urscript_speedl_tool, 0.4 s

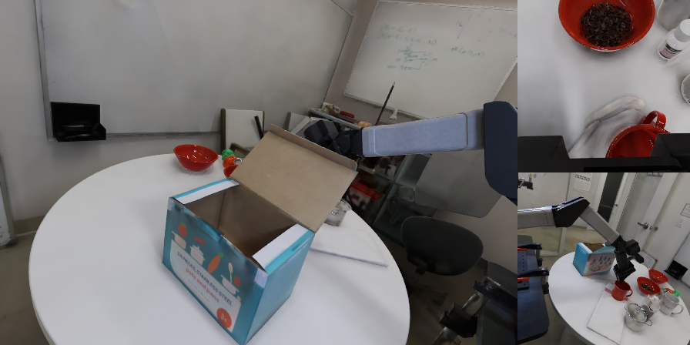R 179 337 587, -32 83 46, 82 0 58, 29. Camera 419, 10 40 91, 97 -24 0

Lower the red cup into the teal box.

speedl(in_tool([0.001, -0.001, -0.001, 0.00, 0.00, 0.00]), a=5)
rq_move(157)
